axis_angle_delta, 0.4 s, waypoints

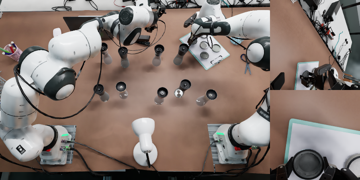R 668 -388 22, -1 0 -100, 67 -74 -1, 64. L 638 -117 284, 54 -52 -67, 45 -50 74, 89. Camera -44 18 1044, 32 2 -95, -1 -100 -2

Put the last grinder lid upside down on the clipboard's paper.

right position: 0.4 0.0 0.0; rotation: -0.36 -0.93 -0.07 0.5; gripper: 2.3
left position: 0.0 0.0 0.0; rotation: 0.37 0.81 -0.45 0.1; gripper: 8.9
